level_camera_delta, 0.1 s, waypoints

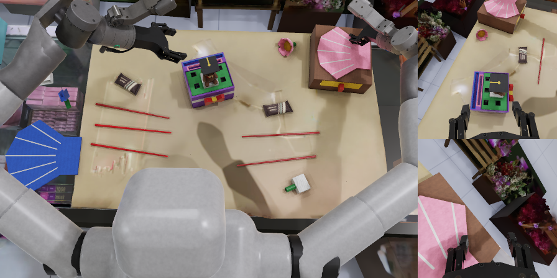R 450 934 651, -10 71 70, 63 -49 59, 60. L -83 759 485, 67 69 28, 39 0 -92, 65. Camera 1040, -1 95 31, 100 1 0

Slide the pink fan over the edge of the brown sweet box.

R498505500500500500470 L500500500500500499501
